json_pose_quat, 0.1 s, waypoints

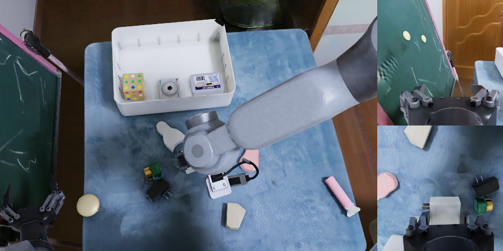R 437 -142 90, 30 -3 -95, 8 100 0, 57. L 535 219 132, 94 -13 -30, -14 -99 0, 90. Camera 127 22 1016, 39 -19 -90, -44 -90 0
{"right": {"position": [0.437, -0.142, 0.090], "rotation": [0.153, 0.041, 0.987, -0.008], "gripper": 0.057}, "left": {"position": [0.535, 0.219, 0.132], "rotation": [0.041, 0.804, -0.056, 0.590], "gripper": 0.090}}

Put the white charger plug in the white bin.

{"right": {"position": [0.445, -0.146, 0.147], "rotation": [0.157, 0.038, 0.987, -0.005], "gripper": 0.016}}
